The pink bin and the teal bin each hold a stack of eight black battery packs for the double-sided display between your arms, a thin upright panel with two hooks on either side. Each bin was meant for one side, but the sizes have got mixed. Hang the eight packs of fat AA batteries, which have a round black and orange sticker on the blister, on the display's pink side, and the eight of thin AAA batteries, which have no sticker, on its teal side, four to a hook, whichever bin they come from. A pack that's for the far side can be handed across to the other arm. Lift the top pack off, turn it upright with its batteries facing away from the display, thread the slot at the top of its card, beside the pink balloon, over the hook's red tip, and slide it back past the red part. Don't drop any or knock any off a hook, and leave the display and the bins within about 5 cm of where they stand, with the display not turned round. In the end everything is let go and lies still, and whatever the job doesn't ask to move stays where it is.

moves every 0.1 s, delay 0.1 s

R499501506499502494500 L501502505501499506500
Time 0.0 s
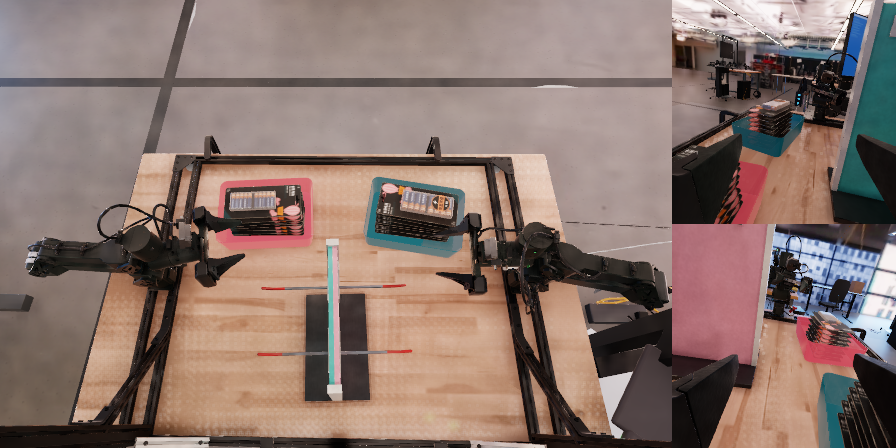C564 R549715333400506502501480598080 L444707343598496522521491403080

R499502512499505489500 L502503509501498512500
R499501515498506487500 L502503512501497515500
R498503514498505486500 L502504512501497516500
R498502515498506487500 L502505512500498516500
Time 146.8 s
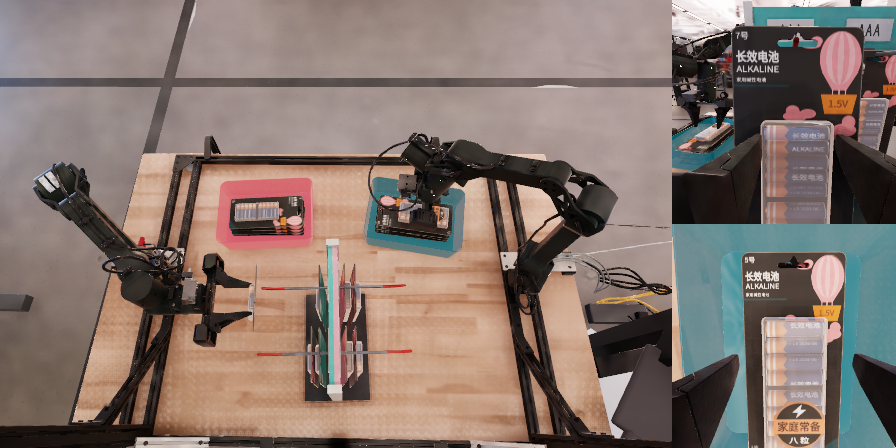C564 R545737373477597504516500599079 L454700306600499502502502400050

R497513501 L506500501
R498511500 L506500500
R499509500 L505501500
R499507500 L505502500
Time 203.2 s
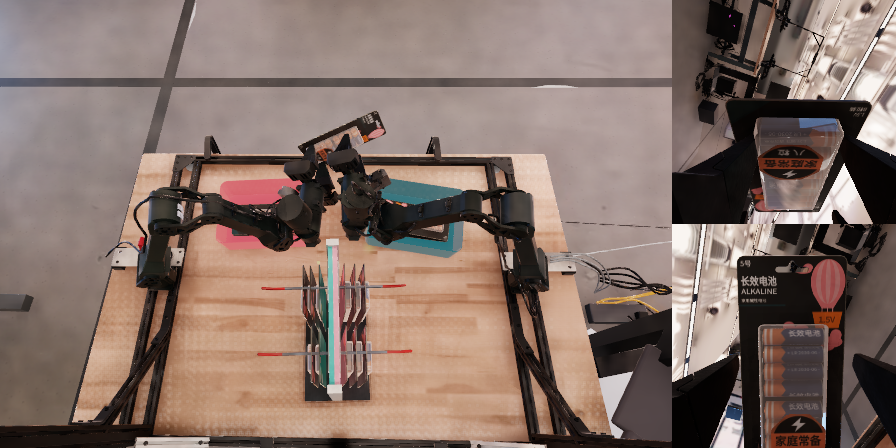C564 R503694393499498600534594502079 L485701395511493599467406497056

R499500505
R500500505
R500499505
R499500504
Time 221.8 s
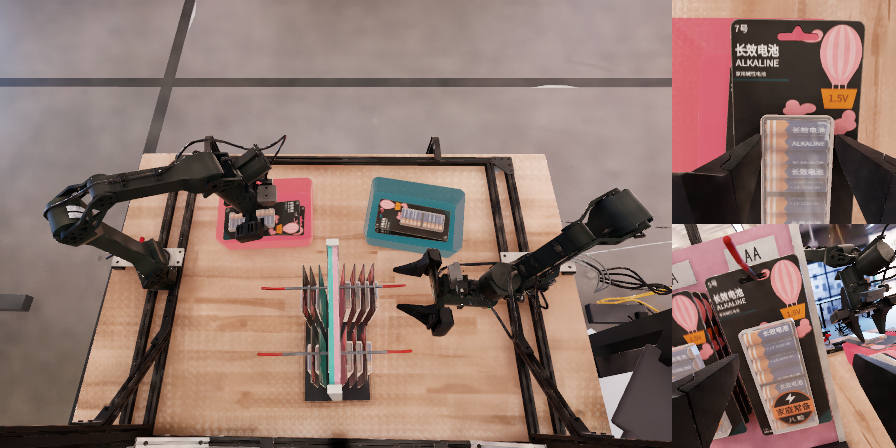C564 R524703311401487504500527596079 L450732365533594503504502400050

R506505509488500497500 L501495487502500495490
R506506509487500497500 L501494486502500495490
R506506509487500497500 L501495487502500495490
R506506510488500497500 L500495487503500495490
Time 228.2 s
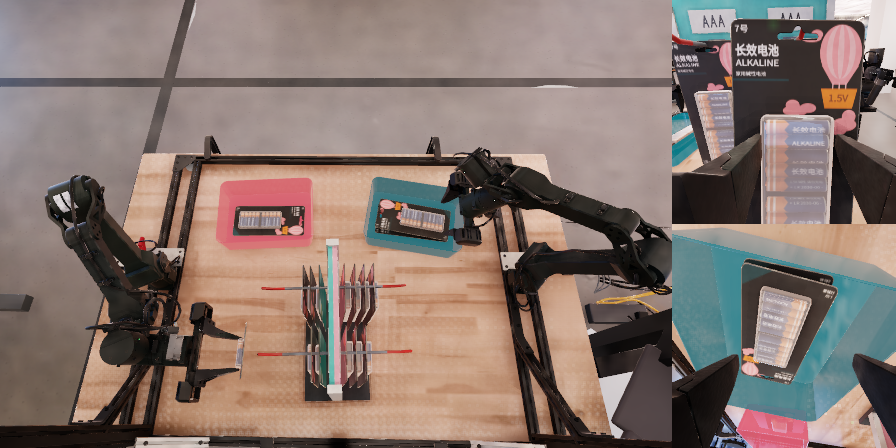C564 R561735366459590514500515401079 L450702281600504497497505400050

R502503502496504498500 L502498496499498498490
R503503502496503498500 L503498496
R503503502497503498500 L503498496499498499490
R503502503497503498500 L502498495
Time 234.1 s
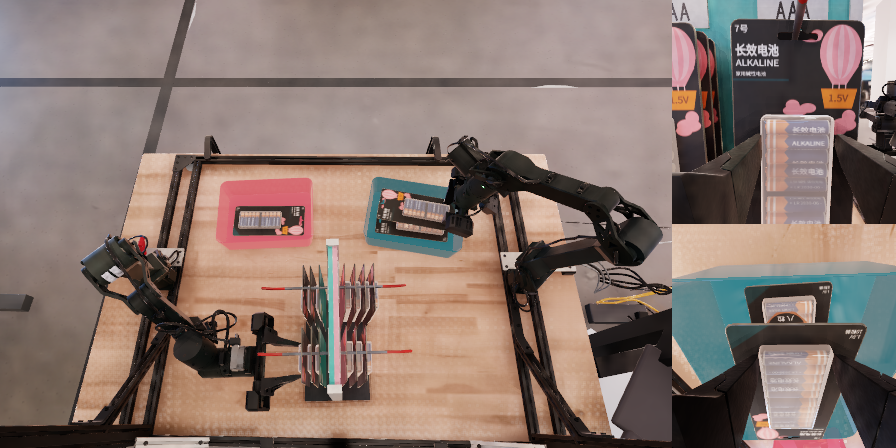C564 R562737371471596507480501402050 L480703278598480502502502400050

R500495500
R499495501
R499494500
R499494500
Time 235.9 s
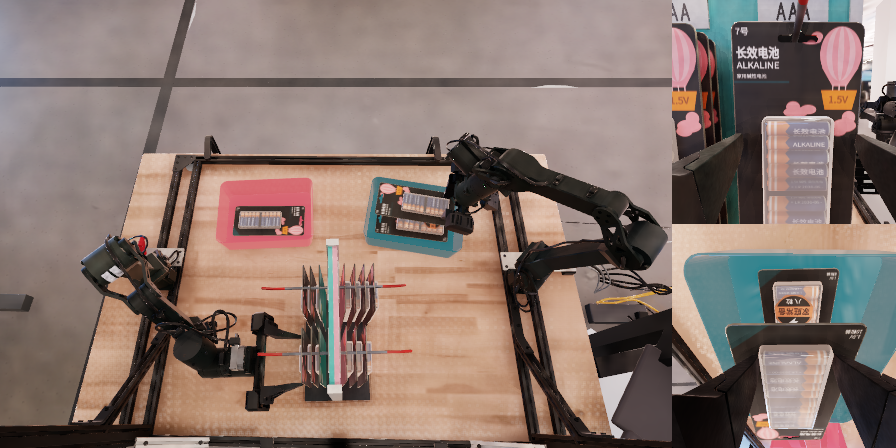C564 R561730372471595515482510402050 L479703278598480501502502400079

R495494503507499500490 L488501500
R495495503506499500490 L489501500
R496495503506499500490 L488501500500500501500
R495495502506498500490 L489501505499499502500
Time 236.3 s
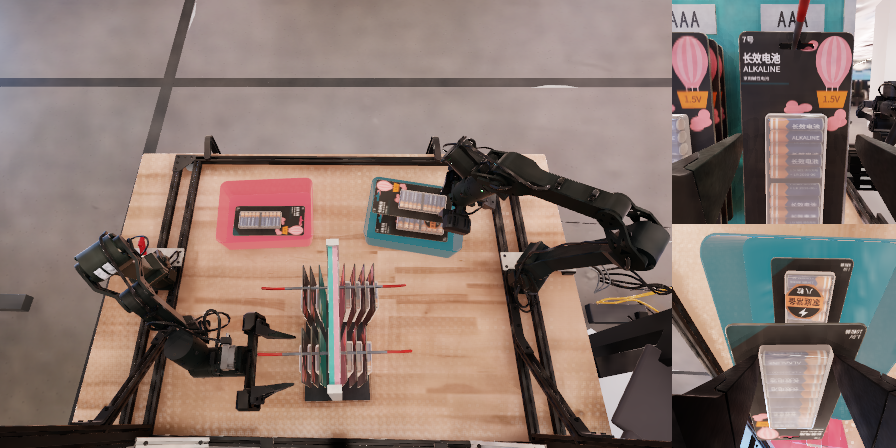C564 R559729373472593522484518403050 L475703278598481501502502400079

R494495503507499500490 L492501511497499502500
R494496503506499500490 L494501514496499502500
R495496503506499500490 L495500514496499501500
R495495503506499500490 L496499514497498501500
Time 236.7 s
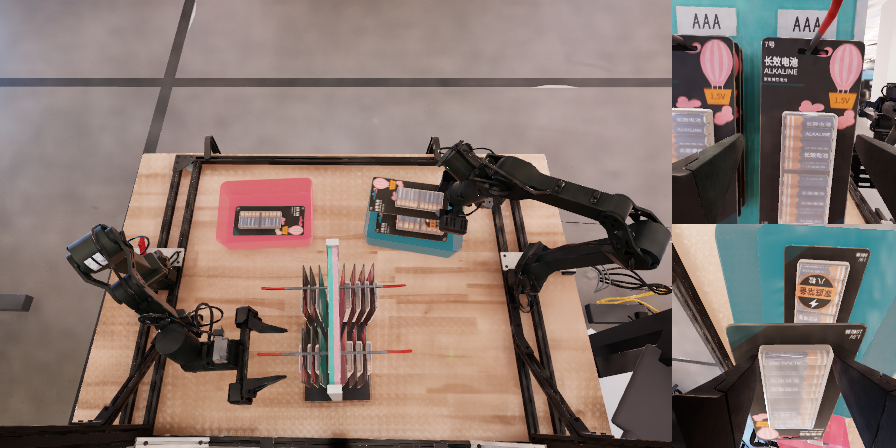C564 R556727374471591530486527405050 L471703282599483503503498400079

R495495503507498500490 L497500514497498501500
R495495503507499500490 L497500514497498501500
R494496503506499500490 L497500515496498501500
R494496503506499500490 L498500515497498501500
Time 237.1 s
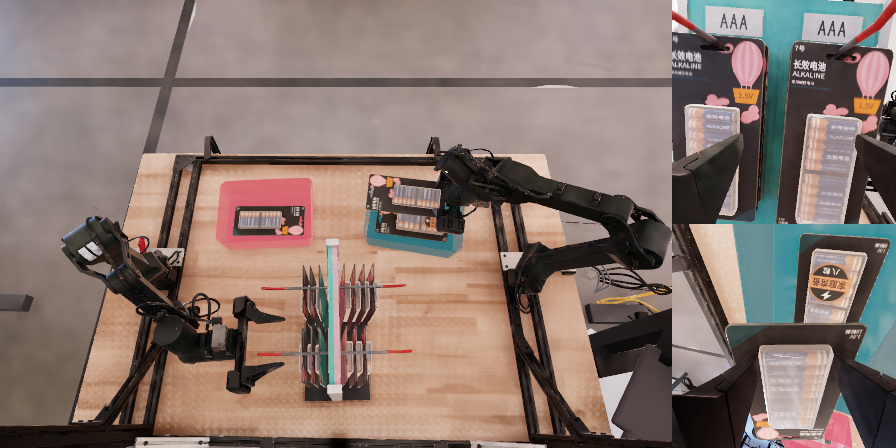C564 R555725375471588537488535407050 L470702287599484506505494400079

R495496503506499500490 L498500515496498501500
R495496503506499499490 L498500515496498500500
R495496503506499500490 L498500514497498500500
R494496503506499500490 L499500514497498500500
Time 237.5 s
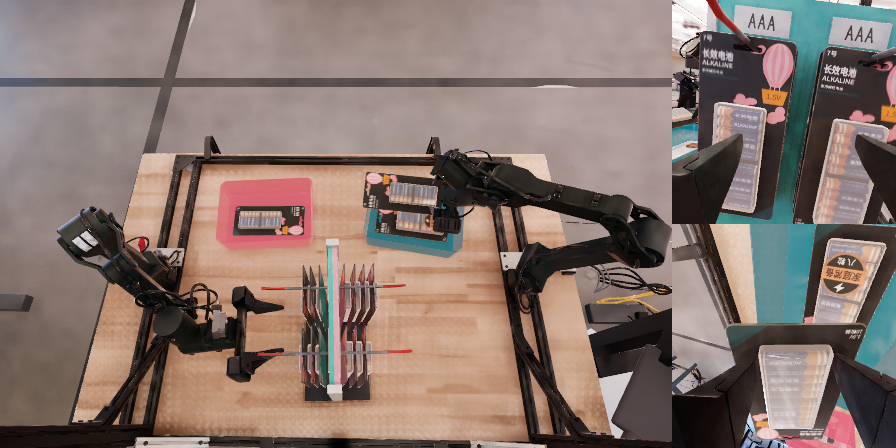C564 R552723376471585544490543410050 L470702293598486510508487401079

R494496504506499500490 L499500515496498500500
R494496503506499500490 L499501515496498500500
R494496503506499500490 L499500514496498500500
R494496503506499499490 L499499515496498500500
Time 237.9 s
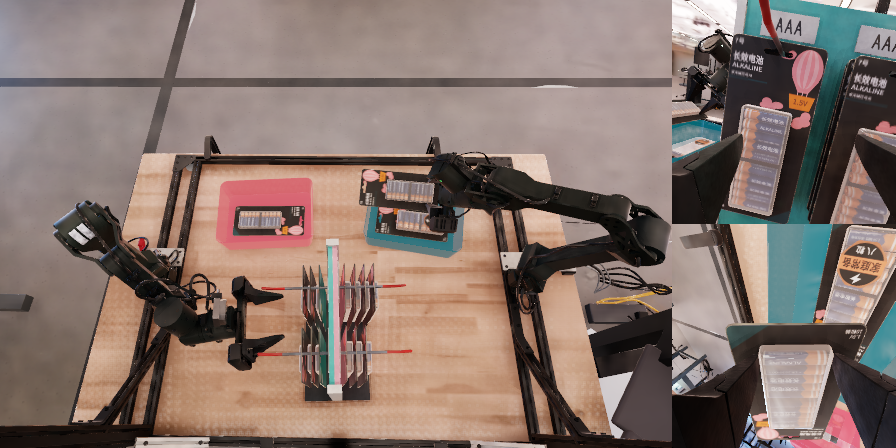C564 R550722378470581550491549414050 L469702299598486513511482402079

R495496503506500499490 L498500514496498500500
R494496503506500500490 L499500514496498500500
R494496504506499500490 L499500514496498500500
R495496503506499500490 L499500515496498500500
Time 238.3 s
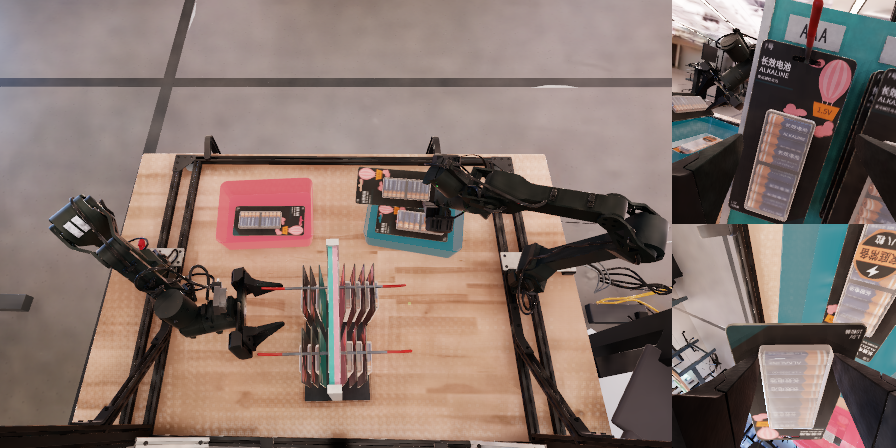C564 R548720379470577556493557418050 L469701304598487517514477404079

R495496503506500499490 L499500515496498500500
R494496503506500499490 L499500515495498499500
R494496503506500500490 L499500514495497499500
R494496503506500500490 L500500514496497499500
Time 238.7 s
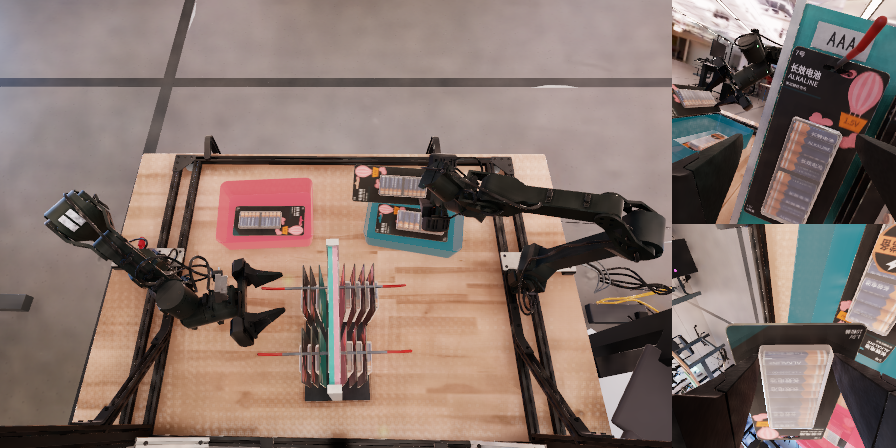C564 R545719380471572562494564423050 L469701311597487521517470406079

R494496503506499500490 L500499515495497499500
R494496503505499500490 L500500515495497499500
R494496503505500500490 L500501514495497499500
R495496503506500499490 L500500515495497498500
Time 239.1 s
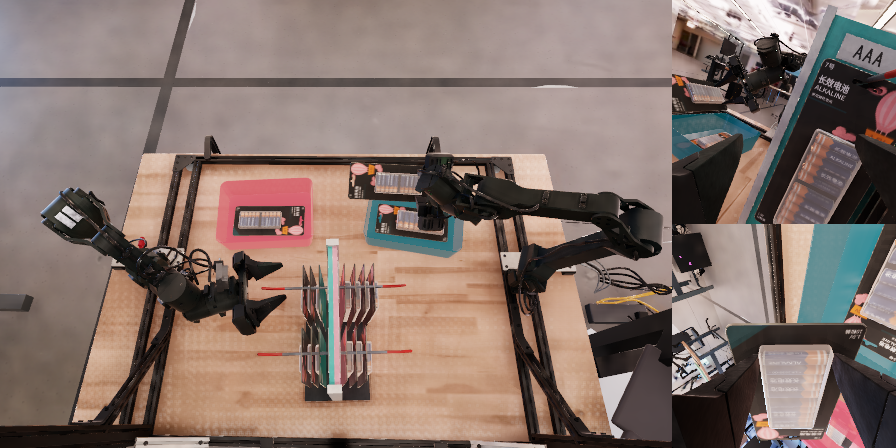C564 R543717381470568567495569428050 L469700316596488526520463409079

R494496503506500499490 L500500515495497498500
R494496503506500500490 L500500515495497499500
R494496503506500500490 L500500515495496499500
R494496502506500500490 L501501514495496499500
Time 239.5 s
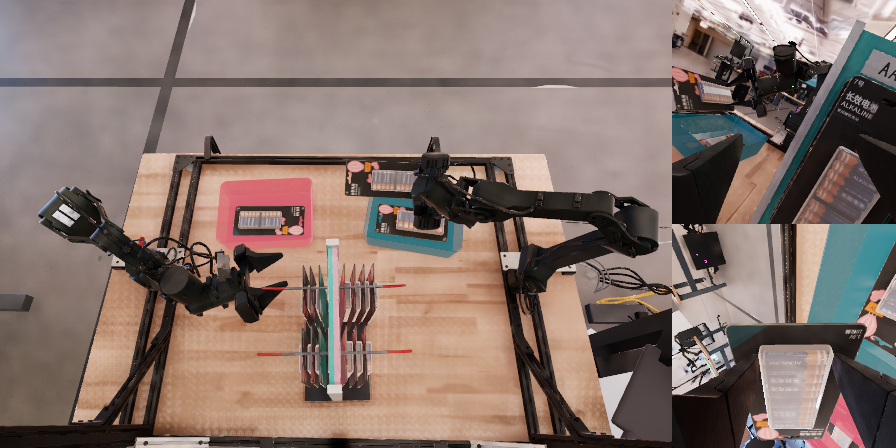C564 R541716382470562573495575434050 L469700323594487532523456413079

R495496503505500499490 L502500514495495498500
R495496503505501499490 L502499515495495498500
R494496503506500499490 L502500515495495499500
R494495503506500500490 L503500515494494499500
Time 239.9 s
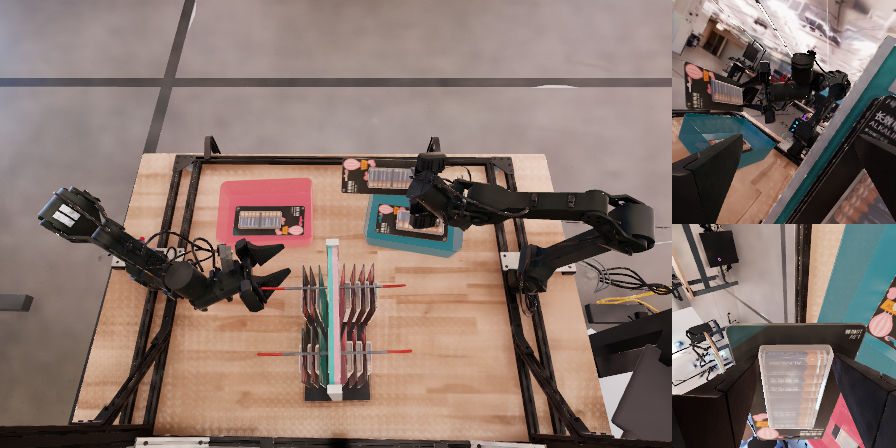C564 R538714383471557577496580440050 L470700329591488539528449418079

R494496502506500500490 L504500515494493499500
R495497502505501500490 L504499514495494498500
R494496502505501499490 L504499514495494498500
R494496503506501499490 L504500514495493498500
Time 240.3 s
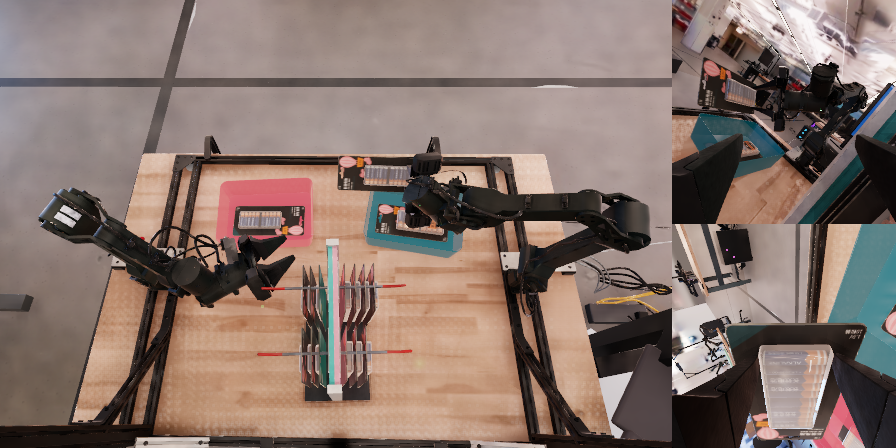C564 R536713384472551581497584446050 L471700334588489547533443425079

R494495504506501499490 L504500514494493498500
R494496503505500500490 L504500514494493498500
R494496503505501500490 L504500515494493498500
R495496502505501499490 L504500514495493498500
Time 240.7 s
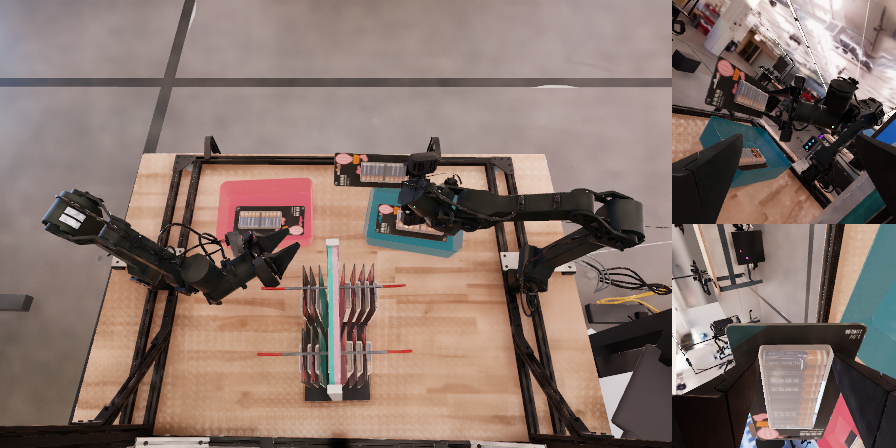C564 R534712385473546585497587452050 L473699339583491555538436433079

R495496502505501499490 L504500514495493498500
R494495503505501499490 L504500514495493498500
R494496503505501499490 L505500514495493498500
R494496502505501500490 L505500514495493497500
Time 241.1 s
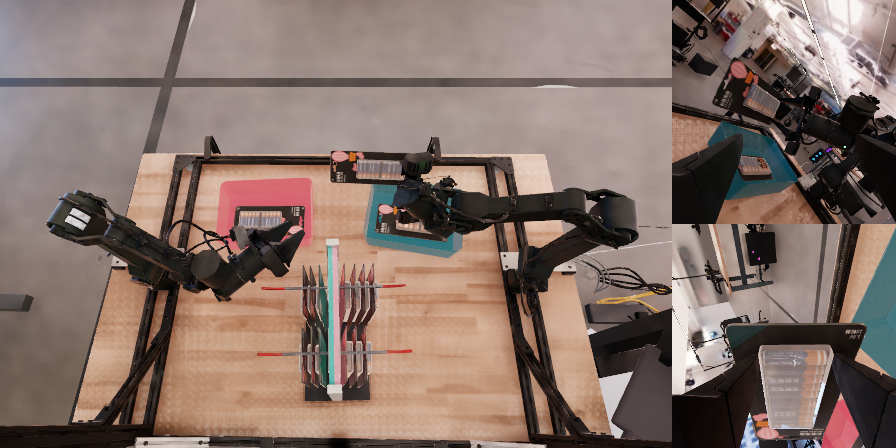C564 R531710387474540588498591459050 L475699346576493564542430442079

R494496502506502500490 L504500514495492496500
R494496502505502499490 L504500514495492496500
R495496503505501499490 L504500514495493497500
R494495503505501500490 L505500514495493497500
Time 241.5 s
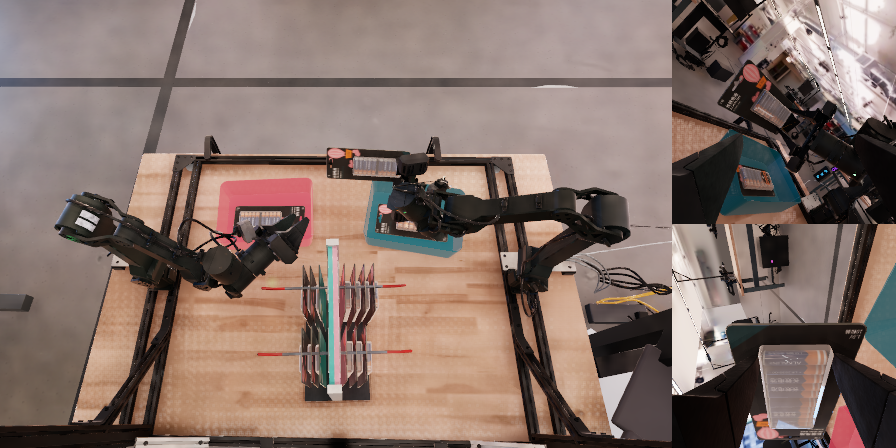C564 R529709387476534591498594465050 L477699351569494572544425451079

R495496503505502500490 L505500513495493496500
R495495502505502499490 L504500514495493496500
R494496502504502499490 L504500515495493496500
R494495502504501499490 L504500514496493496500
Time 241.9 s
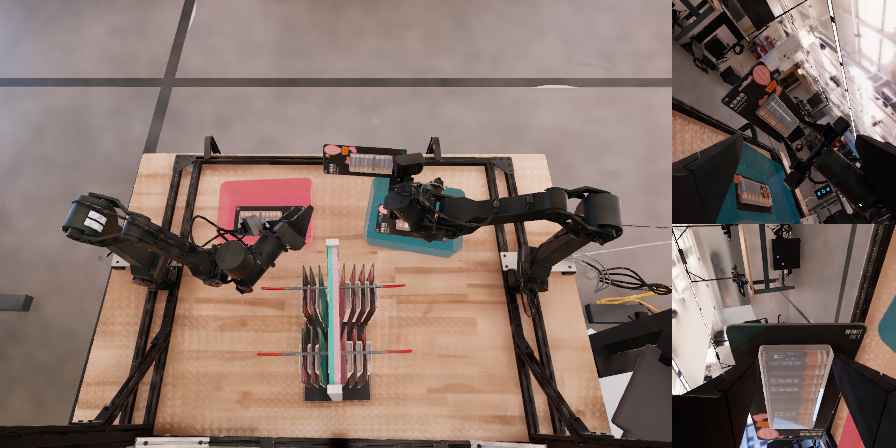C564 R527707389478528593498596471050 L479699356562496578544419461079

R494496502504502500490 L504500513496493495500
R494496502505502500490 L505500514496492495500
R495496503505502499490 L505500514496493495500
R495496503504502499490 L504501514496493496500
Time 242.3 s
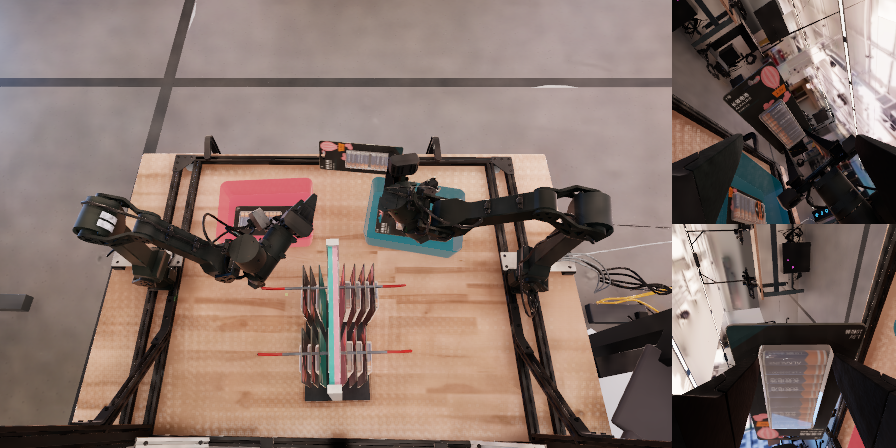C564 R525706390481522596498597478050 L481699363553497585542414472079

R494496502504502499490 L504500514496493495500
R494496502504502500490 L505500513496493495500
R494495502504502500490 L504500513496493495500
R494495502503503499490 L505500513497493495500
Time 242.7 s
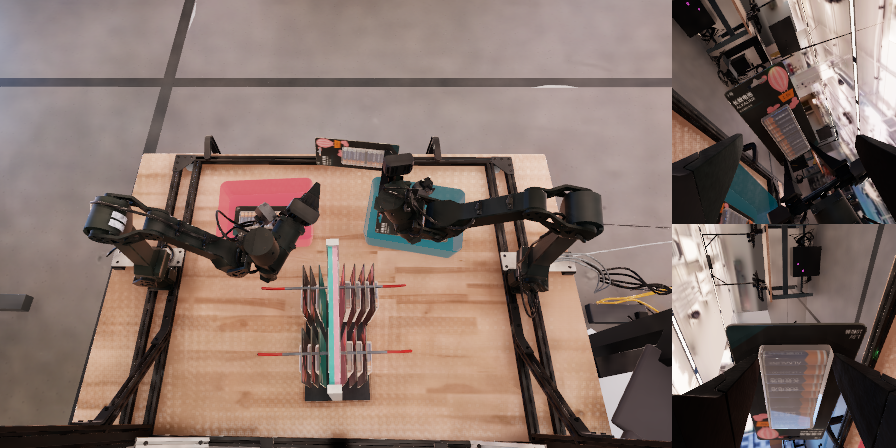C564 R522704391483517597499599483050 L483698368544499590538410480079

R495495502503503499490 L505500514497493495500
R495496502504502499490 L504500514497493494500
R494496502504502499490 L504500514497493494500
R494496502503503500490 L504501513497494495500
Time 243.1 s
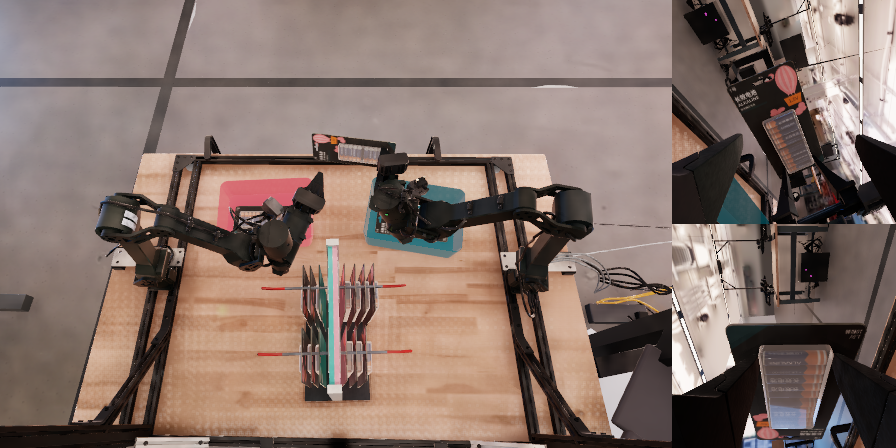C564 R520703392486513598500599487050 L484698373536500593533406487079

R495496502503503500490 L504501514498494495500
R495496502503503500490 L504500514498493494500
R494496502503502499490 L505500513498493494500
R497497502 L503500508499496496500
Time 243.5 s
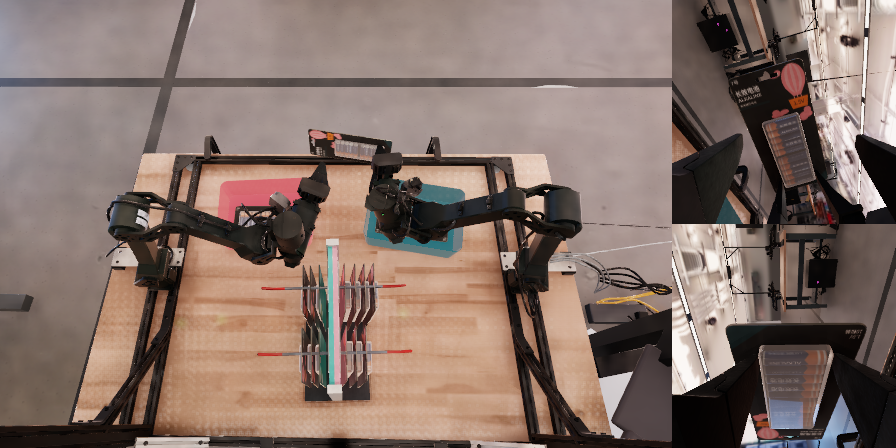C564 R518701393490508599501600492050 L486698380527501596525403494079

R497498501502502500490 L502500507499497497500
R496497501 L503501508499496497500
R496497502502502500490 L503500510499495496500
R497498501 L503501510499495496500
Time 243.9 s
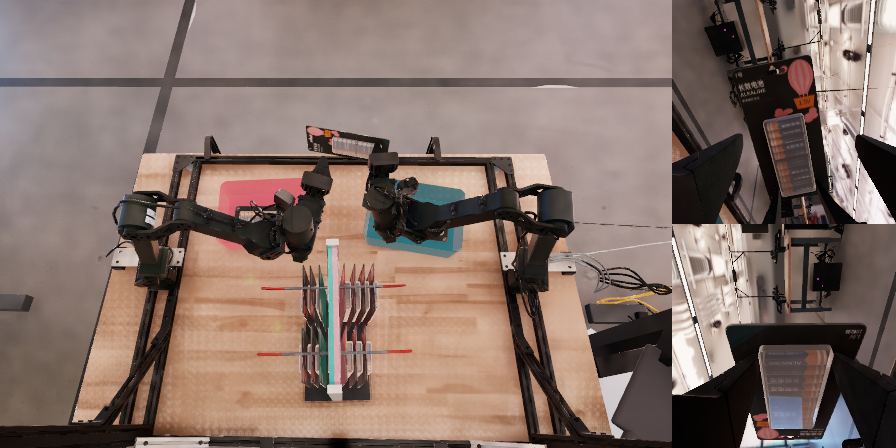C564 R516700393493505600501600495050 L488698383521501598520402497079

R498499501501502499490 L502501506499497498500
R498498501 L501500505499497498500
R498498501501501500490 L502500506499497497500
R498498501 L502500506500497497500
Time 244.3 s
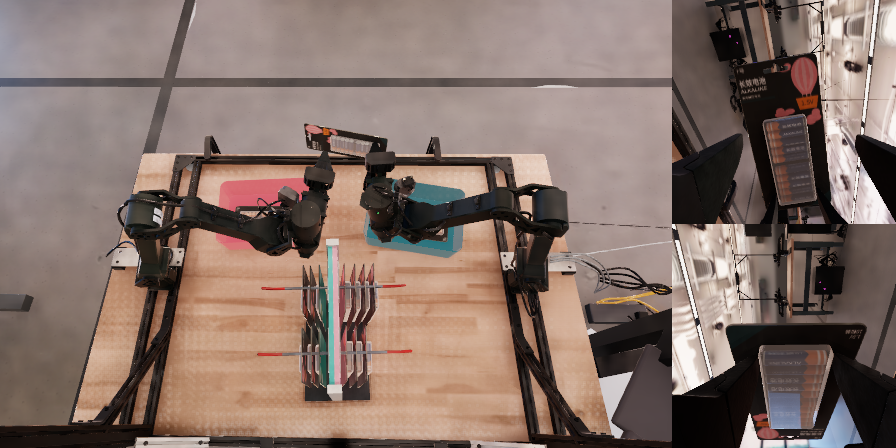C564 R515699394494504600501600496050 L489698386517502599516401499079

R498498501501501500490 L502501506500498497500
R498498500 L502501505500498498500
R498499500501502501490 L502501504499498498500
R498498501 L502501505499497498500
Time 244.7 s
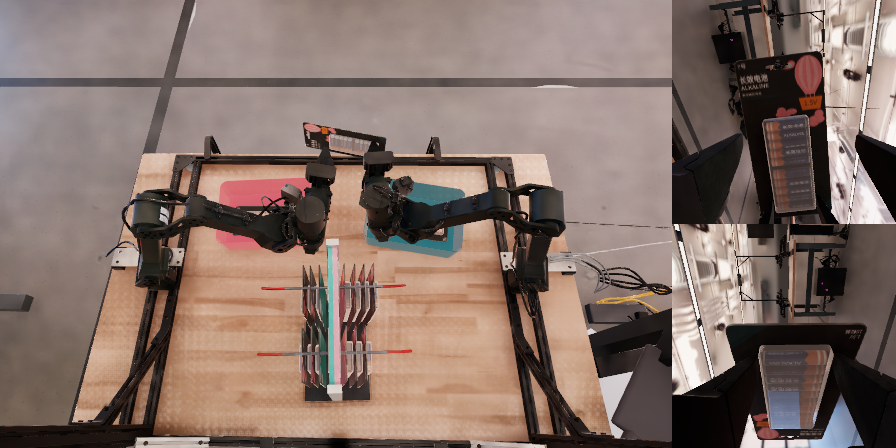C564 R515699394495503600502600497050 L489698388514501599512401500079

L501500504
L501500503500498498500
R499499500501501499490 L501501503
R498499500 L501501504500498498500
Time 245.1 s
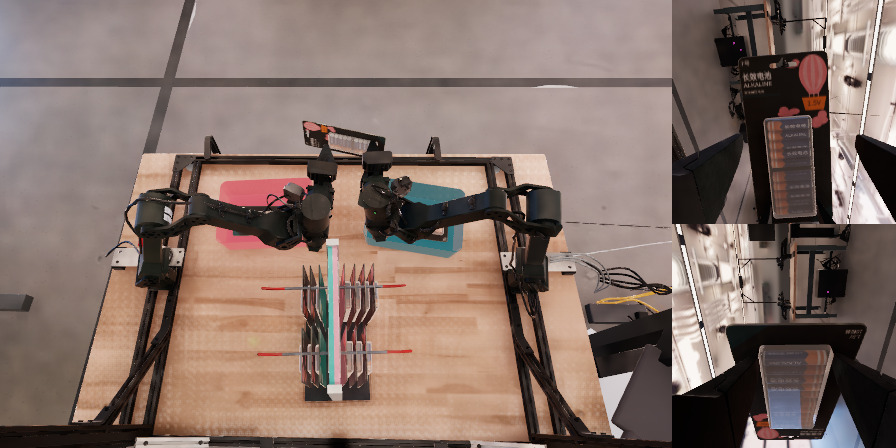C564 R514699394497502600501600498050 L490698389511502599510400501079

R498498501 L502501505500498498500
R498499501501501501490 L502500505500498498500
R498499500 L501500505500498498500
R498499500 L501500504500498498500
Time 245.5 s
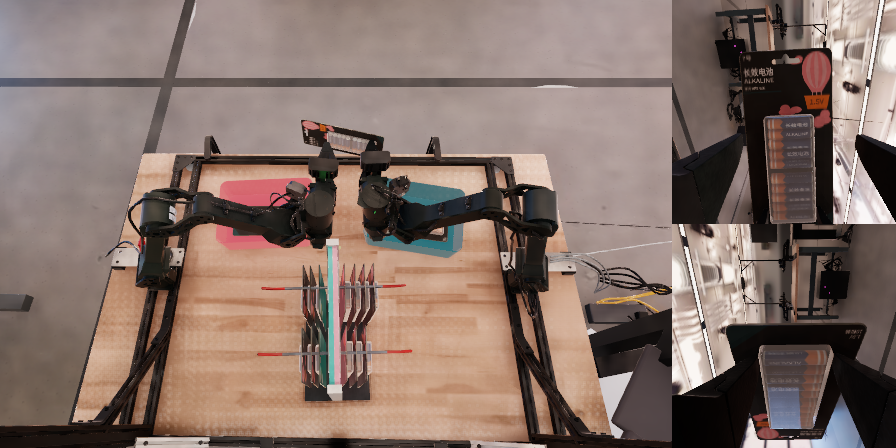C564 R513698395498501600501600499050 L490698392508502600507400501079

L501500503
hold
hold
hold
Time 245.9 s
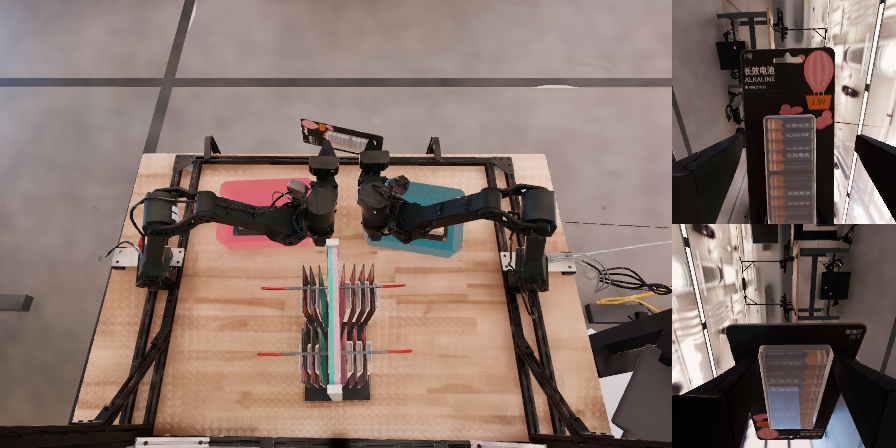C564 R513698395498501600501600499050 L491698393507502600505400501079

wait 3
L502501503499500499500
L504500507
L505501509500500498500
L505500507
L504500506
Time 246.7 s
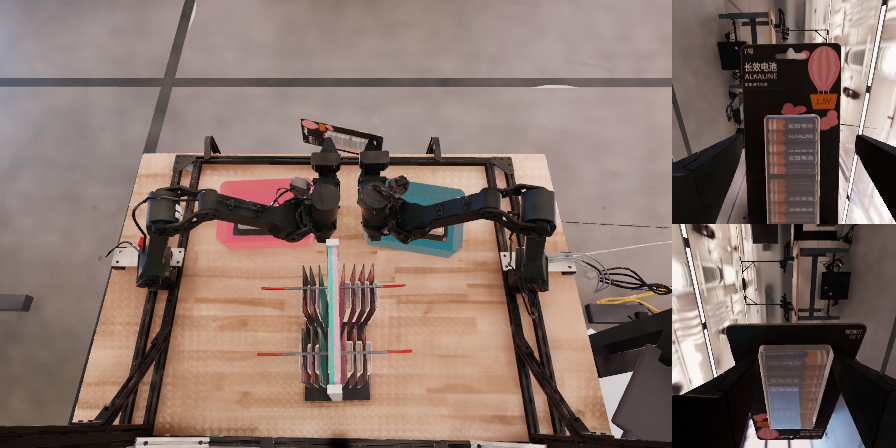C564 R513698395498501600501600499050 L492698395506502600504400502079

L504501506500500499500
L504501506
L502500504
L501500503
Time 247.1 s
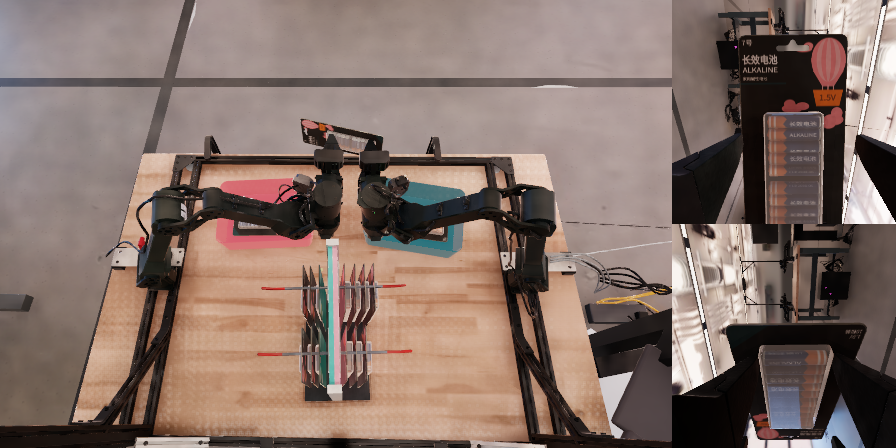C564 R513698395498501600501600499050 L493699397506502600503400502079

L501499504
L501500505500501499500
L501501506
L501500505
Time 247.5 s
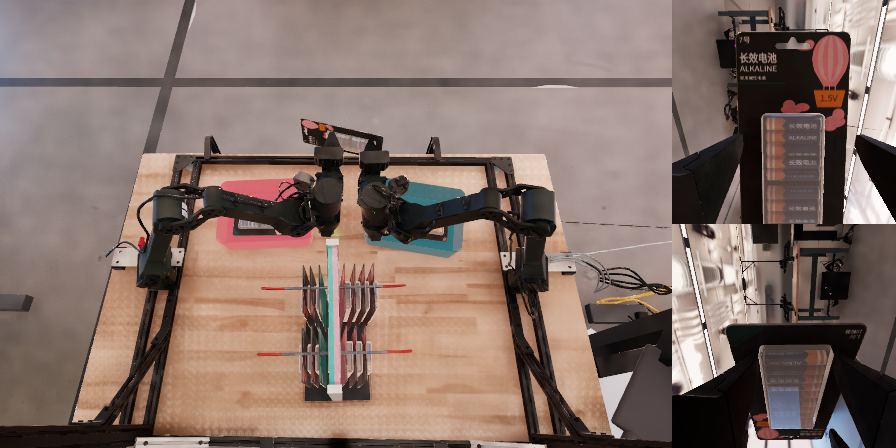C564 R513698395498501600501600499050 L494698399507502600502400502079

L501500504
L501500504
L500501504
L500500505
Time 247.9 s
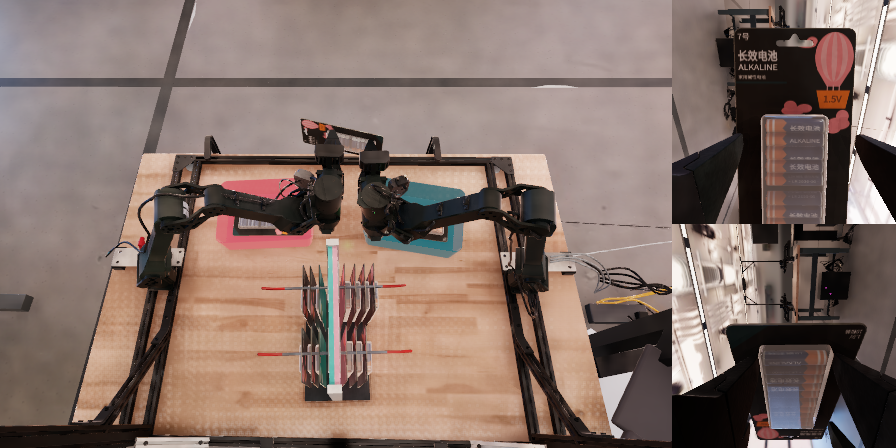C564 R513698395498501600501600499050 L494699400507502600501400502079

L500500505
L501500504
L501500504
L501500502500500500460
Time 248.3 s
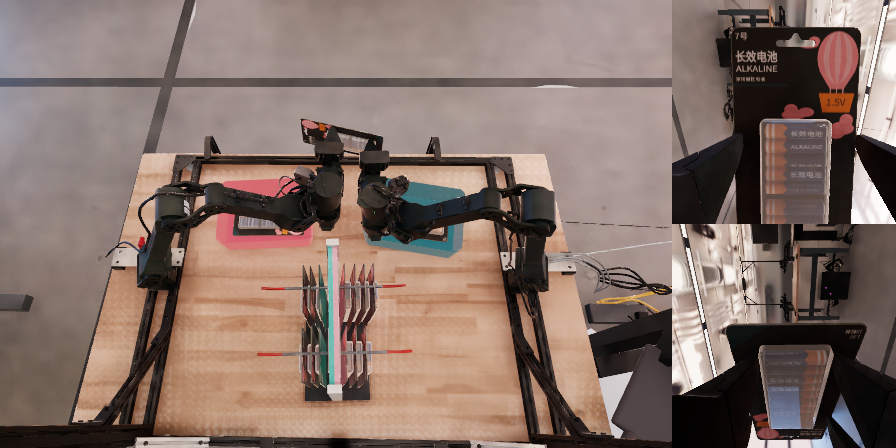C564 R513698395498501600501600499050 L494699402507502600501400502079

L500500501500500500460
L500500501500500500460
L500500500500500500460
L500500500500500500460
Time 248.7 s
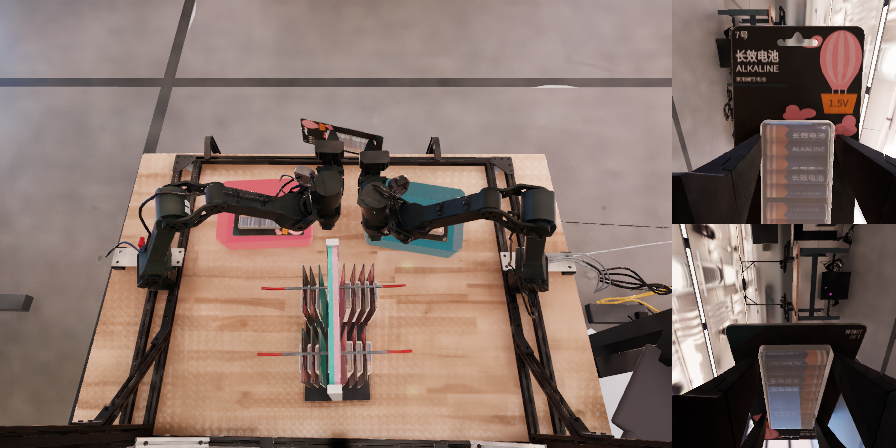C564 R513698395498501600501600499050 L494699403507502600502400502050

L500500500500500500460
hold
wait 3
R501500500500501499531
R500500501500501500531
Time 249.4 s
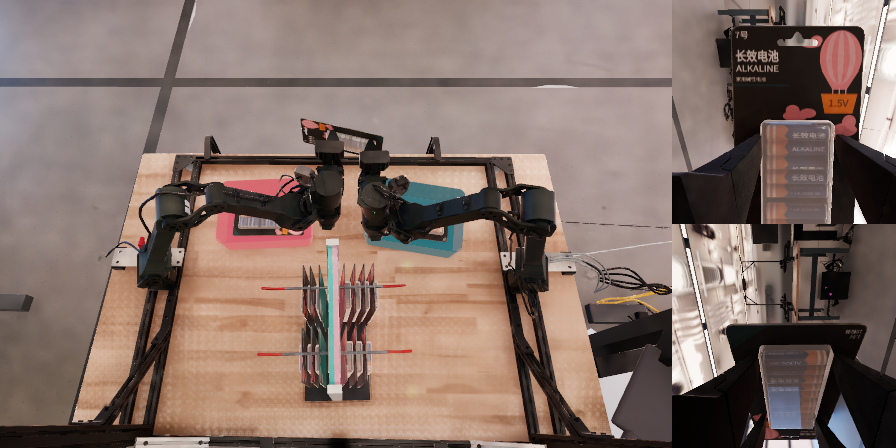C564 R513698395498501600501600499051 L494699403507502600502400502050

R500500500500500500527
R500500500500500500508
hold
hold
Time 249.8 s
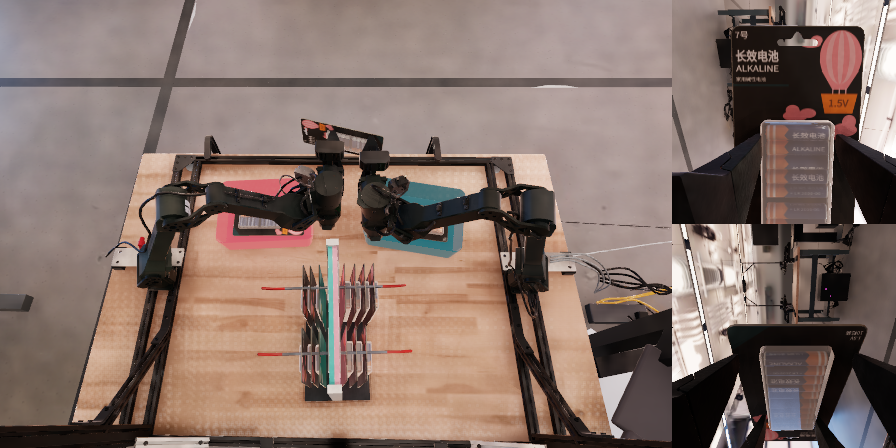C564 R513698395499501600501600499079 L494699403507502600502400502050

hold
R500499494
R500500488
R500500487
R501500488
R501500487
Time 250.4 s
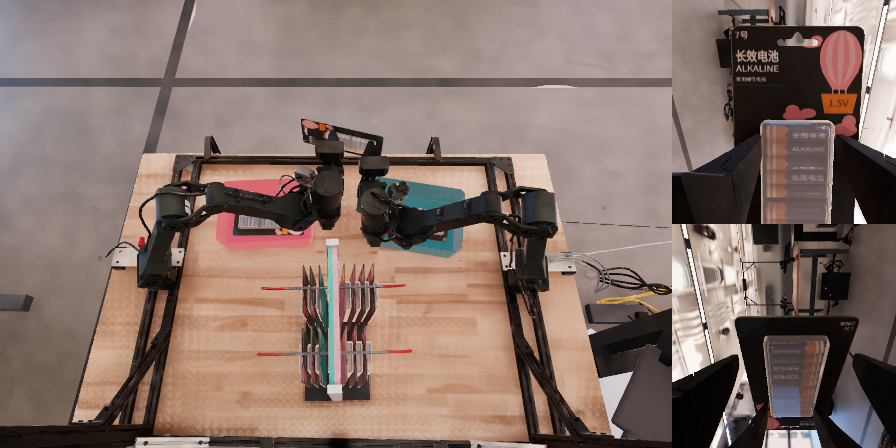C564 R513698391499501600501600499079 L494699403507502600502400502050

R501500488
R502501492500497496500 L495499497501498503490
R503503496500495492500 L489498494501495506490
R502504498499494491500 L486499493502494507490
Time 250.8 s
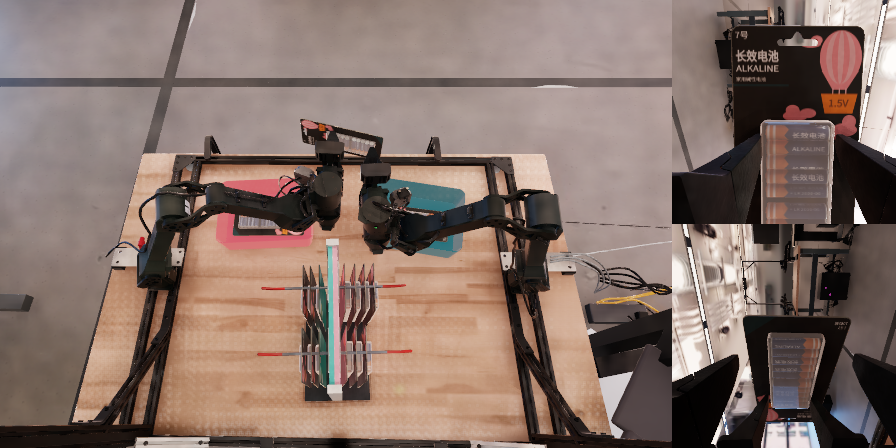C564 R514698387497501600504600499079 L493699402505501600505400501050

R502503498499494491500 L486499493501495507490
R503503497499494491500 L487499493501495507490
R503503497500494491500 L488499493500496507490
R502503498500494491500 L488499491500497507490
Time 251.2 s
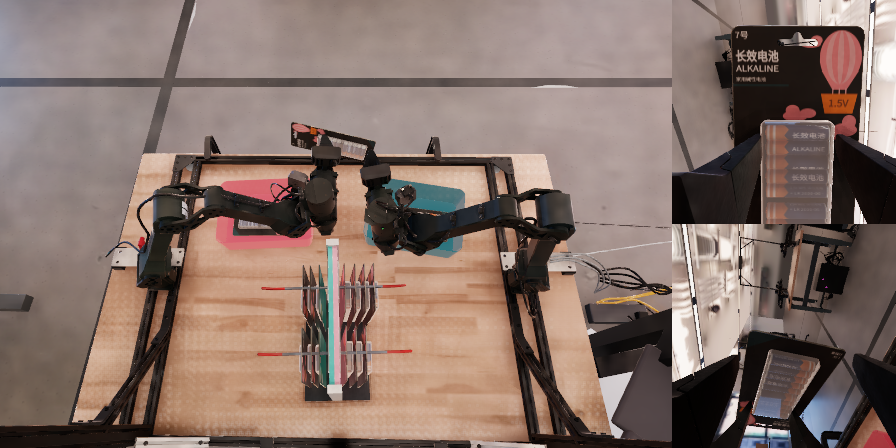C564 R514699386488503599517599499079 L488698399498500600514401500050

R502504498499494491500 L487499491500498507490
R503504498499494491500 L488499491500498506490
R503504498499494491500 L489498491500499506490
R503504499499494491500 L490499489500501506490
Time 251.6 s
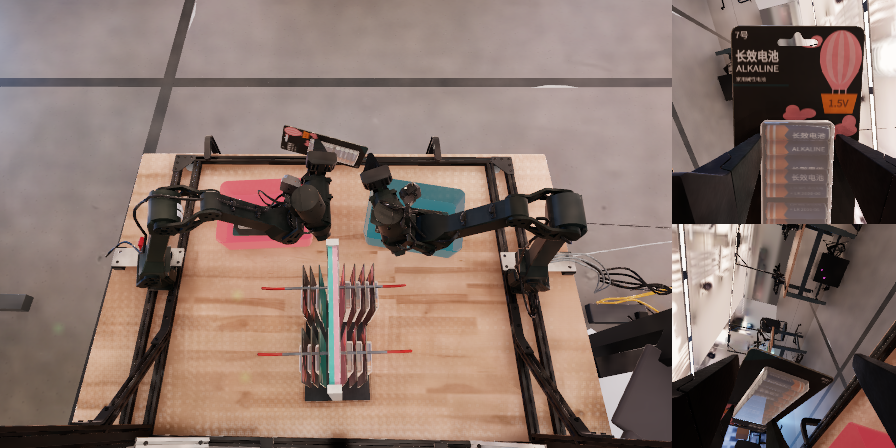C564 R515701385481506598527596499079 L483698396495499600523403500050

R503504498499494491500 L491499489500502506490
R504504498500494491500 L491500489500503506490
R504505498500494491500 L492500488500503506490
R503504499499494491500 L492500488501504506490
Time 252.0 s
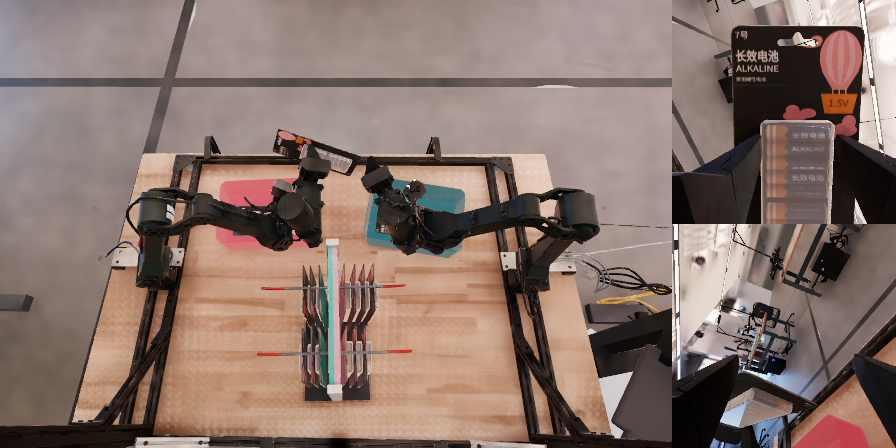C564 R516703384473511596541591501079 L479697392498499600532405499050

R503505499499494491500 L493500488501505506490
R504505498499494491500 L493500488501506506490
R504505498500494491500 L494500487501506506490
R504505498499494491500 L494499487502506506490
